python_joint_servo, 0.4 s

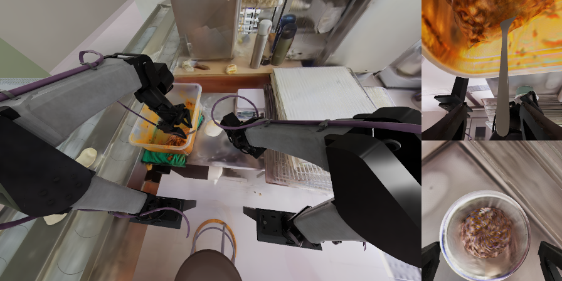R joints 37 106 58 -37 34 79, 312 -133 4, 39 -41 -82, -69 -72 3, 90. L joints -7 98 82 -79 25 -84, 277 142 133, -13 -42 -90, 98 -22 -5, 46. Camera 59 0 516, 43 11 -90, 10 -99 -7
right.servo_j([0.647, 1.855, 1.011, -0.645, 0.599, 1.380])
right.gripper.move(0.090)
left.servo_j([-0.130, 1.709, 1.429, -1.381, 0.445, -1.472])
left.gripper.move(0.046)

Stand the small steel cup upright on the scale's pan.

right.servo_j([0.593, 1.888, 0.994, -0.541, 0.590, 1.320])
right.gripper.move(0.085)
left.servo_j([-0.163, 1.703, 1.377, -1.277, 0.437, -1.523])
left.gripper.move(0.041)
